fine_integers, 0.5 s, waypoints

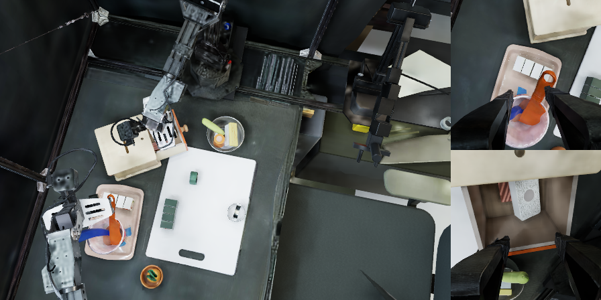R 83 -216 133, 7 -15 -99, 51 -85 16, 43. L 200 50 261, 17 -43 -89, -91 -41 2, 29. Camera -154 107 1286, 4 -24 -97, -98 -20 1
8322,-21561,13274,28751,7899,429,4258,20014,4989,26148,23622,-15191,5649,2875

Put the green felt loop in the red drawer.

4446,-17072,17531,27423,13095,140,4214,20008,4997,26140,23535,-15180,5707,3000
